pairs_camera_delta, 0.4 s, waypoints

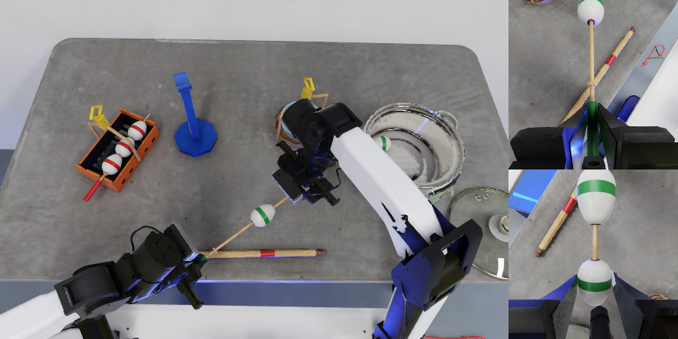R 94 42 768, -14 50 86, -60 -73 33, 41. L -109 183 712, 48 3 88, 60 72 -35, 13. Camera 852, 2 -45 -89

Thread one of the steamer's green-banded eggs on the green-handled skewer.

R: position x=-20 y=+13 z=-5 rotation rx=+0.1 ry=+0.1 rz=+0.3 grip=-6 | L: position x=+0 y=+0 z=+0 rotation rx=+0.0 ry=+0.2 rz=+0.1 grip=-13
